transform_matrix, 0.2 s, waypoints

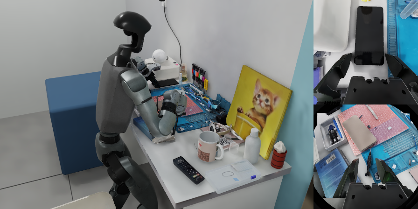R 221 -23 60, 17 66 -73, 89 -42 -17, 40. L 291 415 12, 61 1 -79, 3 -100 1, 81. Camera -248 -1051 739, 30 82 -49, 94 -35 0
right matrix: 0.416 0.892 0.174 0.221 0.623 -0.420 0.660 -0.023 0.662 -0.166 -0.731 0.060; gripper: 0.040
left matrix: 0.792 0.029 0.610 0.291 0.029 -1.000 0.010 0.415 0.609 0.010 -0.793 0.012; gripper: 0.081

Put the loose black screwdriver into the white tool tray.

right matrix: 0.417 0.892 0.174 0.221 0.623 -0.420 0.660 -0.022 0.662 -0.166 -0.731 0.060
left matrix: 0.794 0.030 0.607 0.291 0.030 -0.999 0.011 0.414 0.607 0.009 -0.795 0.012; gripper: 0.082
